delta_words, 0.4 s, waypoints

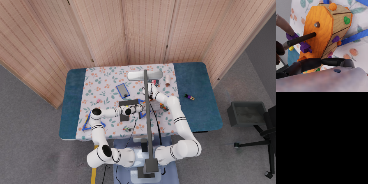R 98 1260 582, 43 77 -46, -41 63 66, 0, tips -5 102 108, -21 105 142, -26 82 95, -39 82 75, -56 86 66. L 106 1246 500, 0 100 0, 99 0 14, 15, tips 14 96 111, 38 118 138, 39 81 90, 54 82 79, 65 87 60. Camera 1359, -2 89 46, 100 2 0

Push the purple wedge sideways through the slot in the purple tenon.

R right 0 tipaway 0t500500500i500500500 L left 2 away 10 tipaway 0 close 15t500500500i500500500r500500500
